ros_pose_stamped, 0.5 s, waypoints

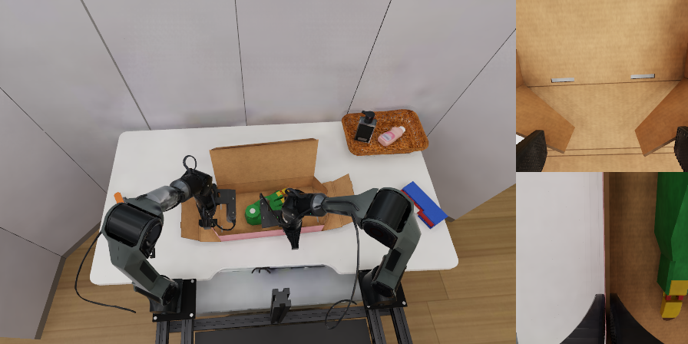R 181 -69 65, 3 1 -100, 100 6 3, 3. L 249 184 84, 2 0 -100, -100 -3 -2, 91. Camera -147 23 1051, 48 0 -88, -4 -100 -2
right_pose: {position: {x: 0.1809, y: -0.0685, z: 0.0645}, orientation: {x: 0.686, y: 0.727, z: 0.014, w: 0.010}}
right_gripper: {position: 0.0025}
left_pose: {position: {x: 0.2492, y: 0.1840, z: 0.0842}, orientation: {x: -0.718, y: 0.696, z: -0.009, w: 0.005}}
left_gripper: {position: 0.0914}

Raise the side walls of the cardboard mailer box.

right_pose: {position: {x: 0.1745, y: -0.0701, z: 0.0532}, orientation: {x: 0.690, y: 0.724, z: -0.003, w: 0.003}}
right_gripper: {position: 0.0000}
left_pose: {position: {x: 0.2414, y: 0.1858, z: 0.0768}, orientation: {x: -0.724, y: 0.689, z: 0.008, w: -0.002}}
left_gripper: {position: 0.0909}
